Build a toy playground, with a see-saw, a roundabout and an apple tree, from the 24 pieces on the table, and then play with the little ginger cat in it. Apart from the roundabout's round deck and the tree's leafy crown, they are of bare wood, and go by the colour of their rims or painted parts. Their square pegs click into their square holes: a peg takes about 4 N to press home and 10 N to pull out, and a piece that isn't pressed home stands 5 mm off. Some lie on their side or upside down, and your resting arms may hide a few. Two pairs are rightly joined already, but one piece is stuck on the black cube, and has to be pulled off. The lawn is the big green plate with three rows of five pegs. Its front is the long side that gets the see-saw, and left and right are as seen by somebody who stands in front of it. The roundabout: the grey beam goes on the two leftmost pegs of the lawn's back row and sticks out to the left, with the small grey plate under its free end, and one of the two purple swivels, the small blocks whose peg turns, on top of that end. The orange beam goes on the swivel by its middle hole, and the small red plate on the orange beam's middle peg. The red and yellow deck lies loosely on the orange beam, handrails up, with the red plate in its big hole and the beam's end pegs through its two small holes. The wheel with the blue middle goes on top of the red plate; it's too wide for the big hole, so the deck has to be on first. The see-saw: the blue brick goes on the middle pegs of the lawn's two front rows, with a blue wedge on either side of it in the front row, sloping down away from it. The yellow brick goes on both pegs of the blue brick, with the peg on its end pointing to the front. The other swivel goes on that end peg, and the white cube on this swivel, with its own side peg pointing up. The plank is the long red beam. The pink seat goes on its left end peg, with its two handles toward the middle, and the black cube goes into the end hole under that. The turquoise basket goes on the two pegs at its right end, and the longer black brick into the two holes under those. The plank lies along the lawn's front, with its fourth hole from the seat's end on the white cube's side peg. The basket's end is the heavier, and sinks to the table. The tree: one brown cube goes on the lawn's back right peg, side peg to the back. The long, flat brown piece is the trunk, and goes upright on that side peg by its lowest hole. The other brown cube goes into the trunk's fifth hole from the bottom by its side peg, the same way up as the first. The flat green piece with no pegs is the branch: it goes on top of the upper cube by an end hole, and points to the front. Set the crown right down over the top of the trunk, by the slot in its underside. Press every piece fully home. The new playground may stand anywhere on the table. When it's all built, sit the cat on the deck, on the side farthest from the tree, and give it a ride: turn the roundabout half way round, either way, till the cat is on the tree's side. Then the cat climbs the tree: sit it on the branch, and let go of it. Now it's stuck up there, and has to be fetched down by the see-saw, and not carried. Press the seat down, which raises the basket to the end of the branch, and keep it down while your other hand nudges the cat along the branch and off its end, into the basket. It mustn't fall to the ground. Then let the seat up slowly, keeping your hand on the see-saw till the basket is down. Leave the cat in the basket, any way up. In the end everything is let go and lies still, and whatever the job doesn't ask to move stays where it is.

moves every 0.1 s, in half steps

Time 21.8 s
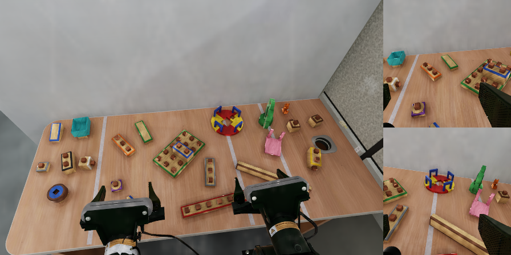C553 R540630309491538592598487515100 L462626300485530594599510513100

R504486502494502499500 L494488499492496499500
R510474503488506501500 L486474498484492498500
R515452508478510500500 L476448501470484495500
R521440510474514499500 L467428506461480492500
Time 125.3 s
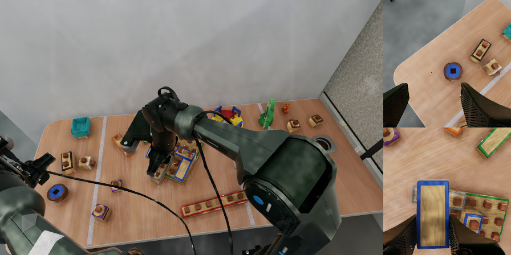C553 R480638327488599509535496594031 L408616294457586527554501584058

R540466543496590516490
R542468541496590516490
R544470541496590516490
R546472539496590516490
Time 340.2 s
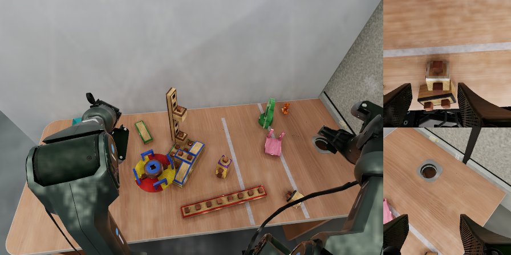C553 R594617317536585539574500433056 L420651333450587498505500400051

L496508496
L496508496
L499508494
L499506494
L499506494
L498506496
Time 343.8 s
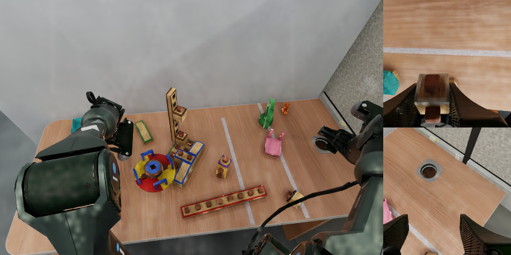C553 R594617317536585539574500433056 L429642333454588511508516402031

L641426477546486467490
L642430469546486463490
L645438463545488457490
L645444458545490453490
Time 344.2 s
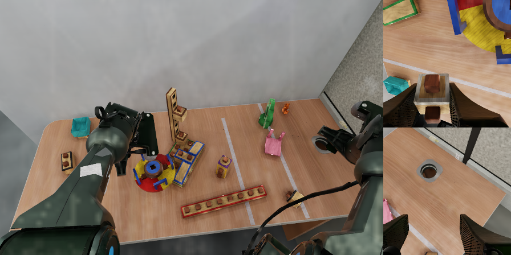C553 R594617317536585539574500433056 L451631328469590530520537409031

L653456464544490444490
L658464473545490437490
L662478492544488426490
L665484504541488422490
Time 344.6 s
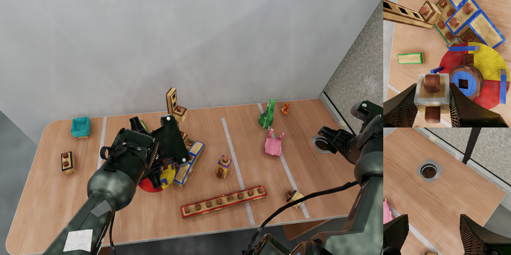C553 R594617317536585539574500433056 L476628323496587550539547421031

L663494522535484417490
L660496531531482415490
L653500537526478410490
L649508538520478410490
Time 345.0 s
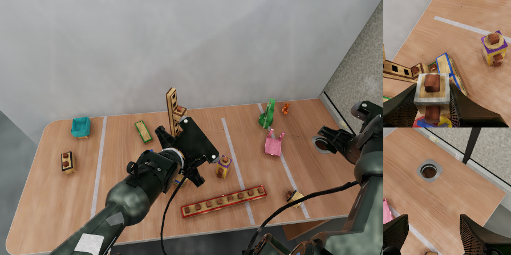C553 R594617317536585539574500433056 L501630327526573564565536433031

L629506530513478417490
L612502522508480422490
L587502510505482436490
L574506502504484446490
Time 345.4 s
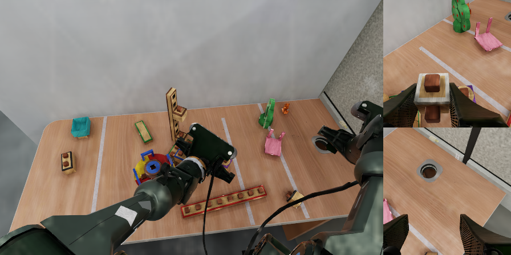C553 R594617317536585539574500433056 L518634330544557569580510441031

L553510496504490466490
L535512496504492480490
L520508498503496488490
L514504500503498494490
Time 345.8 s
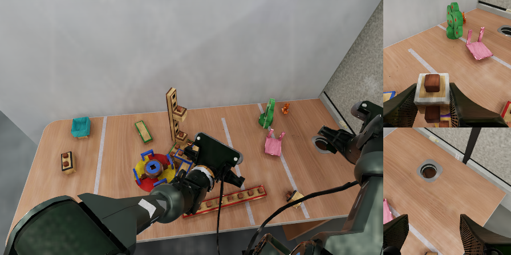C553 R594617317536585539574500433056 L524637328547552571583502444031

L510498501
L508494503
L506492505
L504492504
